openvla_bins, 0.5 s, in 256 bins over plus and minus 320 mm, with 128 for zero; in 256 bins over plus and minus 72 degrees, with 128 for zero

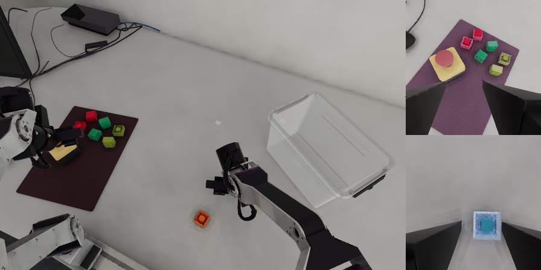R 94 158 745, 3 24 97, 100 8 -6, 54. L -385 19 680, -15 9 98, 96 -24 17, 52. Camera 729, 0 -56 -83

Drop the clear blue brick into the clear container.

128 127 127 128 127 127 0 128 128 128 128 128 128 154
